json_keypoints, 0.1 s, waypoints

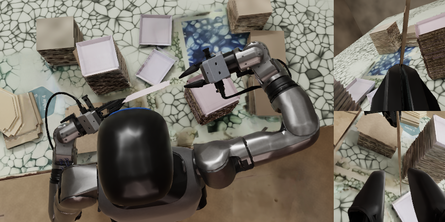R 201 -118 232, -8 90 -42, 91 24 33, 20. L 195 43 169, 37 -93 6, -85 -36 -39, 0. Camera -48 -30 948, 25 -4 -97, -17 -99 0
{"right": {"points": [210.7, -226.1, 282.4, 182.9, -122.3, 225.4, 219.0, -112.9, 238.5]}, "left": {"points": [151.0, 153.9, 161.0, 186.5, 38.9, 164.6, 203.7, 46.3, 172.5]}}

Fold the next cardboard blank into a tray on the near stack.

{"right": {"points": [214.7, -229.1, 292.2, 177.6, -123.9, 243.3, 215.8, -113.2, 254.7]}, "left": {"points": [153.5, 144.5, 166.1, 180.5, 27.2, 169.1, 196.1, 32.8, 180.3]}}
